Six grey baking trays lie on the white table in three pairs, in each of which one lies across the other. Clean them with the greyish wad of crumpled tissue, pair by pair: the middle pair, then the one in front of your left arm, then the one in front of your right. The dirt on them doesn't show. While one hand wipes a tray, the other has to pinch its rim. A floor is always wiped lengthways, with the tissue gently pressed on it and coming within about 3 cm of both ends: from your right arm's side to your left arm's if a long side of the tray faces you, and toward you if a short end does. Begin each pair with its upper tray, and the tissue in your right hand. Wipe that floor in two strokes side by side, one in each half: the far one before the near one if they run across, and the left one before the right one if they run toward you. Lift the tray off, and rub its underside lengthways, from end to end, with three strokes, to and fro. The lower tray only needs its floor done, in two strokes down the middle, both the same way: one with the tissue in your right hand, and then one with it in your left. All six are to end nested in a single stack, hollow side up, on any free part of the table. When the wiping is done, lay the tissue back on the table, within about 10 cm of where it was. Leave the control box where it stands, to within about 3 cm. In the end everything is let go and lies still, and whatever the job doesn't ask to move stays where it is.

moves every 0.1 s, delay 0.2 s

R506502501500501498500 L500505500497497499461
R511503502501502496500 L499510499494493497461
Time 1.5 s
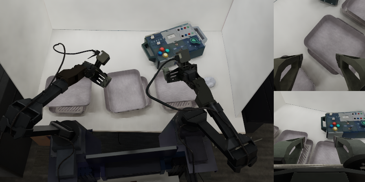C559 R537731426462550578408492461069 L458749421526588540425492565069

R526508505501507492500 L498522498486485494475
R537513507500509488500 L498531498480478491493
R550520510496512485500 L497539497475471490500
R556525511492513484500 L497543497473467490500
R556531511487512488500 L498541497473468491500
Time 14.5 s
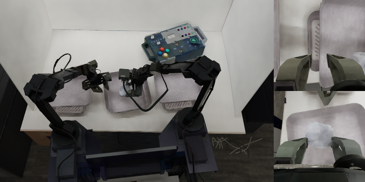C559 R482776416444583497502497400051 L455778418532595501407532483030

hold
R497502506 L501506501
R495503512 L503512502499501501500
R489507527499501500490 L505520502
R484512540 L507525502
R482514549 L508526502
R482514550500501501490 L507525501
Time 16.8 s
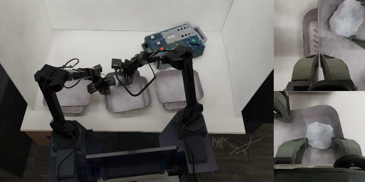C559 R470790441443582496501495400051 L460791421532595501407532483002

R500498500 L498504496
R500497501 L498505496
R500498501 L498504496
L498504496
L498504496
L498504496
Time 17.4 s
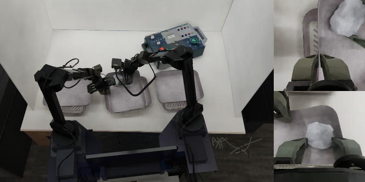C559 R470790441443582496501496400051 L460791421532595501407532483002

R500505499 L498504497
R499511500 L499504495
R500514499 L498504496
R500514498 L498504496
R502513494499500499490 L498504496
R503512491499498499490 L498504495
R506512477499495499490 L498504496
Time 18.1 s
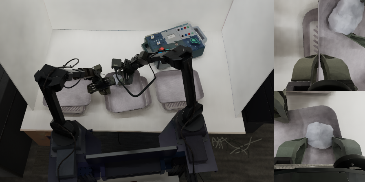C559 R470791442441581497502498400051 L460791421532595501407532483002

R509512463498492498490 L498504496
R508512464497493497490 L498504496
R507512459497492497490 L498504496
R508512453497491497490 L499503497
R509512448497490497490 L498504496
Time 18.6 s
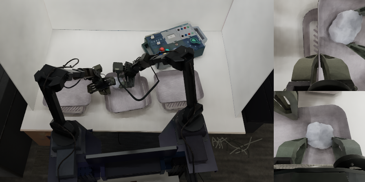C559 R471790436441580496507500400051 L460791421532595501407532483002

R510512445497490497490 L498504496
R511513444497490497490 L498504496
R511513446497491497490 L498504496
R512512447497490497490 L498505495
R513512445497489497490 L499504496
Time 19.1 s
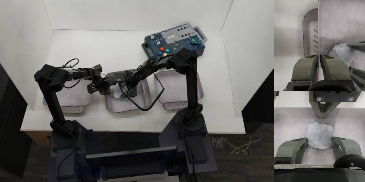C559 R473790421441580490518501402051 L460791421532595501407532483002

R511512456496491496490 L499504496
R510512466496492496490 L498504496
R509511472497491496490 L498504496
R509510477497493496490 L498504496
R508509482498495497490 L498504496
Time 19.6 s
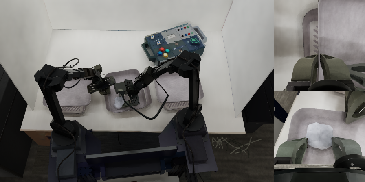C559 R475790406443580483529500404051 L460791421532595501407532483002

R507500490498497497490 L498504496
R506492495497498497490 L498504496
R502483508498498498490 L498504496
R498480521 L498504496
R498487519 L498504496
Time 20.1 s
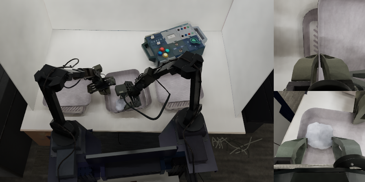C559 R477788402446581478534498406051 L460791421532595501407532483002

R499497510 L498505496
R499503501 L498504496
R499505499 L498504496
R500500500500500500490 L498504496
L498504496
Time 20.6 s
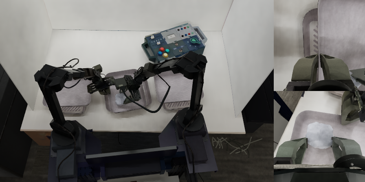C559 R477784408446581478535498406051 L460791421532595501407532483002

L498504496
R501503499 L498504496
R501504498 L498504496
R500503498 L499504496
R501504499 L498504496
R501503499 L498504497
R501503499 L498504496
R501503499 L499504496
L499504496
